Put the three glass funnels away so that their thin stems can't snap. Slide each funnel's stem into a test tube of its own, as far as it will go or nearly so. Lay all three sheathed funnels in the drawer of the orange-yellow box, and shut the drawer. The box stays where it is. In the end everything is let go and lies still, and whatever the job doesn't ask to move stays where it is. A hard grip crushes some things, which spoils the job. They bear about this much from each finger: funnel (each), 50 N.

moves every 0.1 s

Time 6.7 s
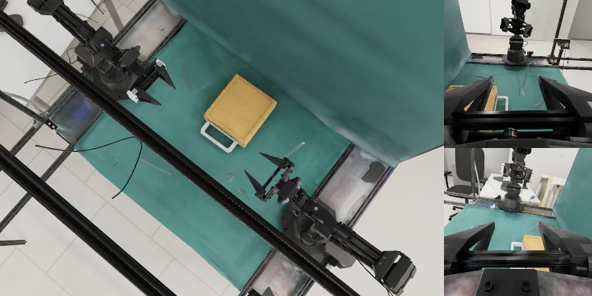C578 R516800306423502564563480575067 L450797359579501438438495421066

R495503509495502495500 L501508487502503507500
R490507519490503490500 L501516474503507514500
R490502517492503491500 L501511475503507512500
R490500519492503491500 L501510474504506512500
R488501521490503489500 L502513471505506513500
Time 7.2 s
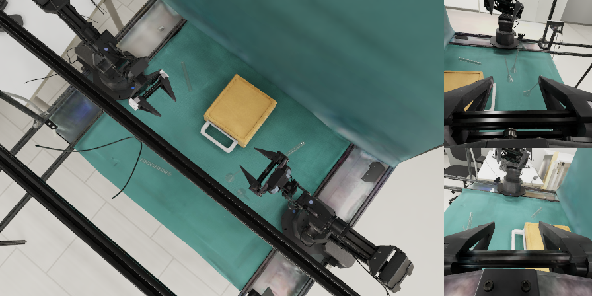C578 R512805311427522564562482577067 L450805350571519433434487426066

R491500518493503492500 L501509476503505510500
R491500517492503492470 L500510475503505511500
R489502518490503490470 L500514473505504513500
R492500515493502492482 L500509478504503510500
R492500514492501492500 L497511477505503511500
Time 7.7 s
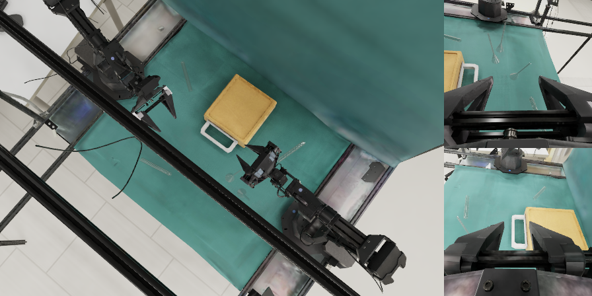C578 R508810317434543561561485578037 L449814339560538430432479430066

R489503515490501490500 L497515474506503512500
R491500512492501493500 L498510479505502509500
R491501511491500492500 L497512479506502508500
R489503512489500491500 L496516477508501510500
R492500511492500493500 L497511481506501507500
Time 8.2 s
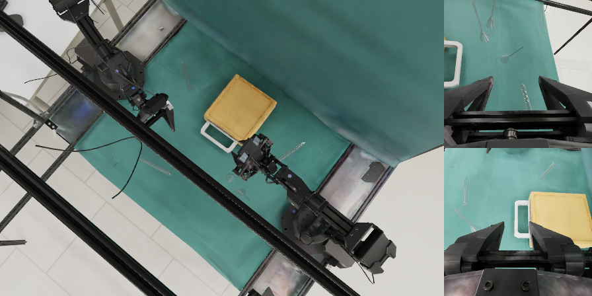C578 R504815321442563551559490580036 L446824330550557434435474429066

R491500509492500493500 L496513481507501507470
R490502509489499491500 L495517478509500508470
R492500507492499494500 L497512483507500506481
R491500513492500493500 L495513482507500505500
R487503518490501490500 L495518481509499507500
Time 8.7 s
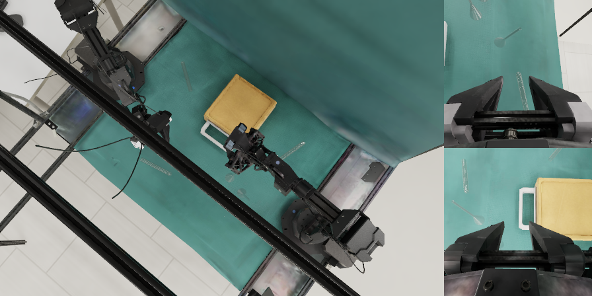C578 R500820324452579538557495582036 L443834323541571443439475425037

R485507522487501486500 L491524478512498507500
R485507523486501486500 L490525478512498507500
R486506523486502486500 L490525480513497505500
R486506523486502486500 L491525481513496504500
R486507522485502486500 L490524482512496502500
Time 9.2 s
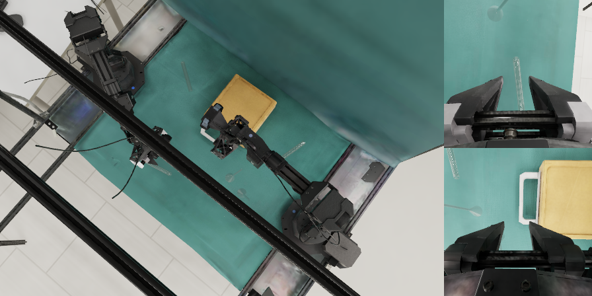C578 R493829332474595516557502582036 L437850316534586463446486417037

R487506521486502486500 L490524483512496501500
R490504518487502487500 L485520492512497506500
R492501515488502488500 L480517500512498511500
R496495510493501493500 L485507502507498509500
R499491508496501496500 L487503504506498509500
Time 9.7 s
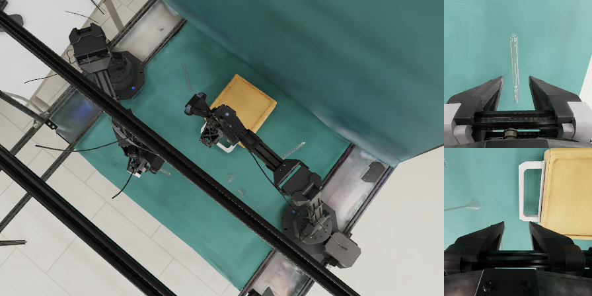C578 R489836336494600495559507580036 L429861315524595481450495413037

R500489507498501497500 L486502504506499510500
R500489506498501498500 L486503505506499510500
R501488505 L489500504505498510500
R501485505 L491498504505498508500
R501484505503501502500 L494496503504498507500
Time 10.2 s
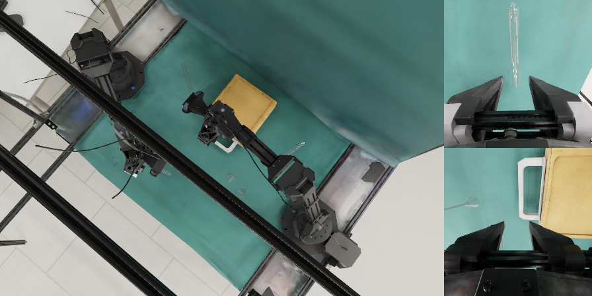C578 R488837337499600490560508580036 L422865319509599493452498412037

R501484505503501502500 L497495502503499506500
R501484504503500502500 L499494501502499505500
R501485503503500502500 L500495502502498504500
R501486503502500502500 L499494502502498505500
R501487503502500502500 L500494502502499504500
